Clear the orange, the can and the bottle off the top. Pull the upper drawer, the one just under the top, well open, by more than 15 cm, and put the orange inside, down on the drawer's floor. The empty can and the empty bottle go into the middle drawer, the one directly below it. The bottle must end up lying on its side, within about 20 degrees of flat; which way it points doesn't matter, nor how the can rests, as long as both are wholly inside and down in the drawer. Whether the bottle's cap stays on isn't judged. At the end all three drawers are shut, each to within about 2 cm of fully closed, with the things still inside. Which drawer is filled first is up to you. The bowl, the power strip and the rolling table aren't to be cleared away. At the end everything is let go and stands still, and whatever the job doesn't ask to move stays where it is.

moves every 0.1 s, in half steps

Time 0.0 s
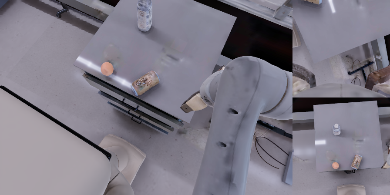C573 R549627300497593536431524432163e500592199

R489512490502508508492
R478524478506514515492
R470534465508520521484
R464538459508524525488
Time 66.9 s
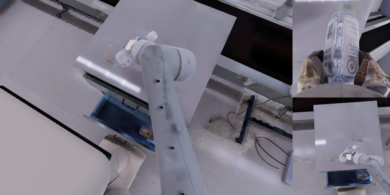C573 R489633338463572559575560474062e499593203

R495500429486518520490
R492502428486516520490
R492502428486516520490
R492502428486518520490
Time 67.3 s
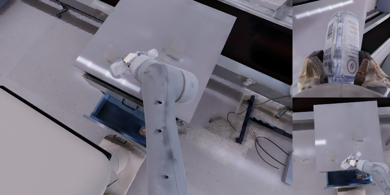C573 R487633324458571556561568460062e489591193

R495502429486518520490
R495502429485518518490
R495502429485518518490
R495502429485518518490
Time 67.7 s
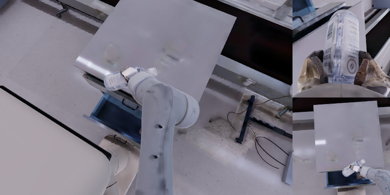C573 R485633310454571554546571446062e476590185

R497502428485518518490
R495504429483518519490
R493508430482520520490
R491516433480522521490
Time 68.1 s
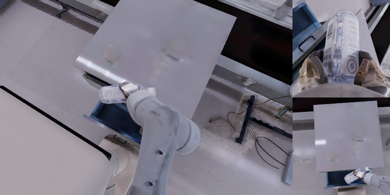C573 R483635295450570551527568432062e464590180

R490524436478522522490
R486536445478522522490
R484544454478524522490
R480554466479526519490
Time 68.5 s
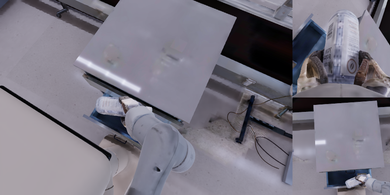C573 R480643285447569549504559420062e455590178

R479562476481526518490
R476566491482524517490
R477568497481522516490
R476568503483518515490
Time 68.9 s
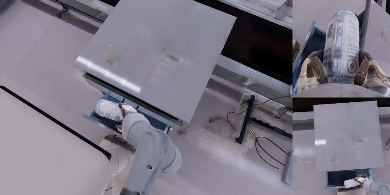C573 R476656283447569549483548414062e451590178

R476568507485518514490
R477568509485518514490
R477568509485518514490
R479568508483518515490
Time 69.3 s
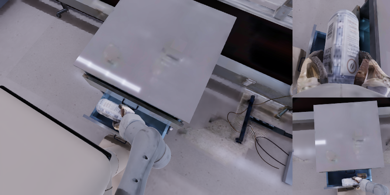C573 R472670285447570549466536413062e453590180

R478568506484518516490
R476568507486518515490
R478570506483518515490
R479568508483518515490
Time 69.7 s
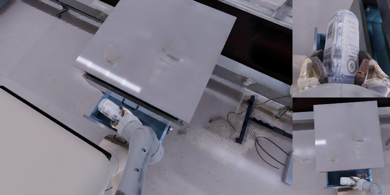C573 R468684287447569549450522416062e459590182

R480568510486516515490
R479570508488512512490
R481572507490510511490
R481570507492508510490
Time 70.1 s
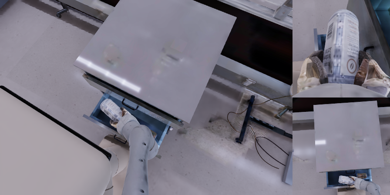C573 R466698289447569549441511420062e472591186

R483570507494502506490
R483570507
R483570507498498504490
R484570505
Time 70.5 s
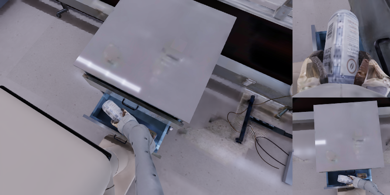C573 R464712291447570549439509421062e490595192

R485572506
R487570505
R487570505
R488572507
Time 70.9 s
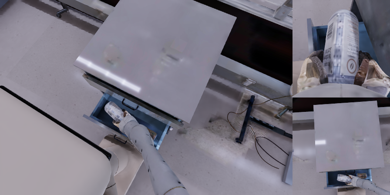C573 R463726293447570549439509421062e509602202

R485570506
R487568505
R490570506
R490572506
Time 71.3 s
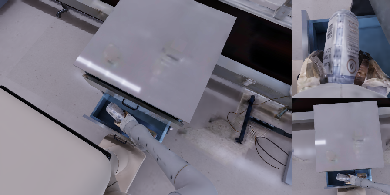C573 R462740295447569548440509421062e527614215

R489572504
R490572503
R490574503
R492574502
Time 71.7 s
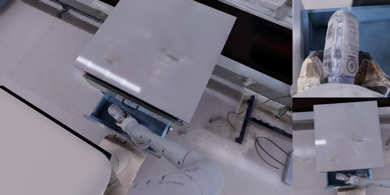C573 R461755297447569548440509420062e541629228

R492572502
R494572501
R494570501
R494544501
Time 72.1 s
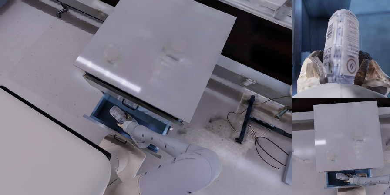C573 R460768297446569548440508420062e550645237

R495538499
R498540501
R497540499
R498524501
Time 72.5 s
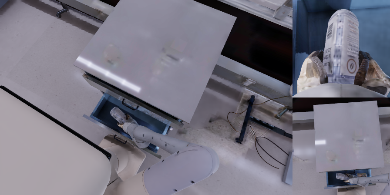C573 R460775297446569548440508420062e554654241

R498520501
R499520503
R498520501
R500516500
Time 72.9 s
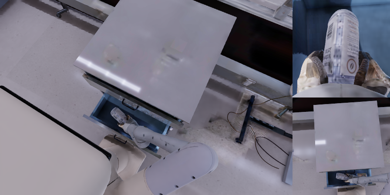C573 R460779297446569547440508420062e555658242

R500510500
R501508502
R499510503
R499512503
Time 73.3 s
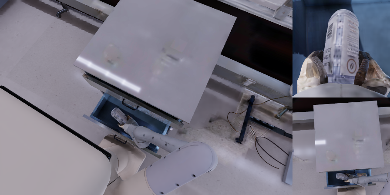C573 R460781297446569547440508420062e556660243

R498510501
R500510500
R500506500500500500525
R501502502500500500525
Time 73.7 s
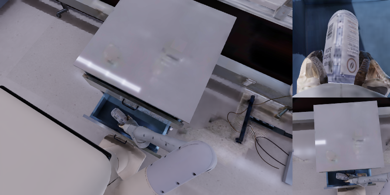C573 R460782297446569547440508420073e556662243

R501502502500500500521
R499500503500500500505
hold
hold
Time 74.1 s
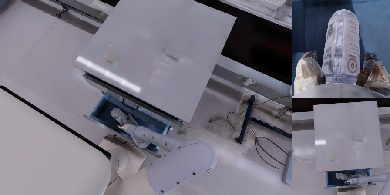C573 R460782297446569547440508420086e556662244

hold
hold
hold
hold
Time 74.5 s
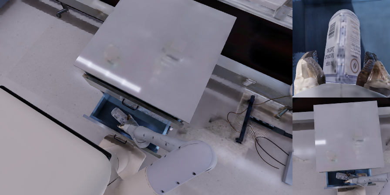C573 R460782297446569547440508420086e556661243

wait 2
R502476496
R505452492
R515422482
R521404473
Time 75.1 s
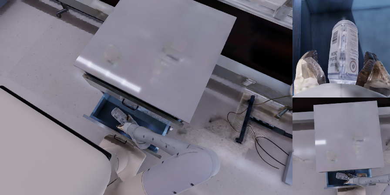C573 R460771295445569547440506420086e552650236

R531414458503508498486
R537434448504514500486
R536458439502516503478
R536470439502516503485
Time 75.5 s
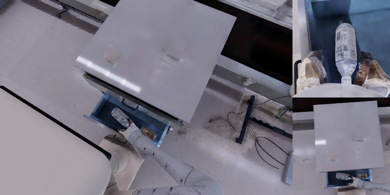C573 R466759284447567552434507425064e543635210

R534478436502516503479
R534480436502516503486
R534480436502516503480
R535480437502516503486
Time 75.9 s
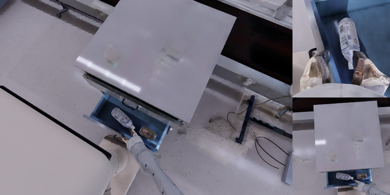C573 R472754272450564558427506432039e531631184

R537484436501516506479
R538488435501516506485
R537496434502518503484
R536502432502518503491
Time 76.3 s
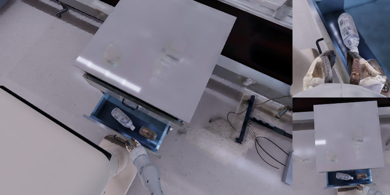C573 R478752259454561564421504439016e516629163

R534510431501516506491
R532516432501516506495
R528524434501516506495
R527530435502516508500
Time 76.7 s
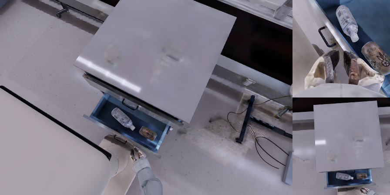C573 R484755246458558569415502447005e506632151

R521546453501512506494
R517560469500510504500
R509568492
R505570504
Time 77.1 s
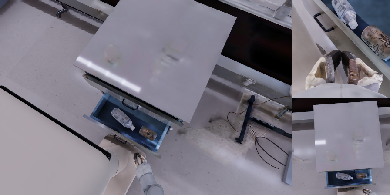C573 R488767241461557572412500452000e510642147

R506552522
R512536532
R518520538
R517510541
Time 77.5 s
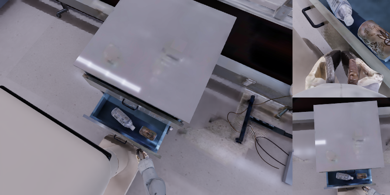C573 R491773248460557572412499452000e521650151

R523502551
R534498566
R537498571
R536498569
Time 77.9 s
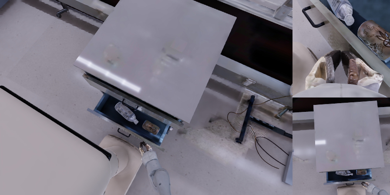C573 R497774259460557572413499452000e530653159

R536498569
R536498569
R536500569
R535500567
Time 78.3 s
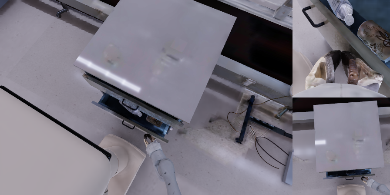C573 R503774272460557572413499451000e538654170

R523500542
R520498537
R519500535
R522500541
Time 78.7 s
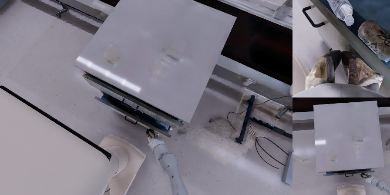C573 R507774280460557572413499451000e543655176

R516500528
R512500521
R510500517
R514500520
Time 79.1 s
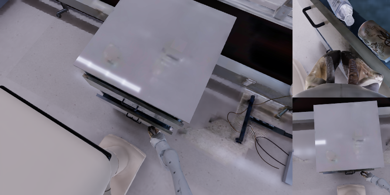C573 R509773284460557572413499451000e545655180

R512500516
R510502513
R508502509
R508502509
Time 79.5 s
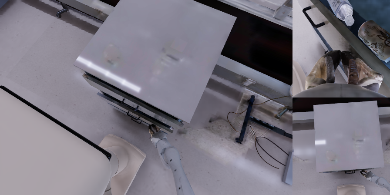C573 R510773287460557572413500451000e546656182

R508500509
R509500511
R509500511
R507500508
